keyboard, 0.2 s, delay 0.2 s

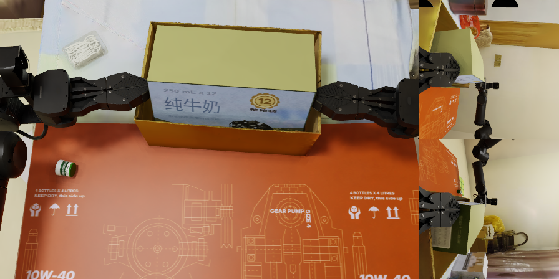R 161 668 286, -99 1 15, 15 9 99, 0. L -122 670 305, 99 3 12, 12 -9 -99, 0. Camera 845, -2 95 31, 100 2 0

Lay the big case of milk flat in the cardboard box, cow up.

L> d1
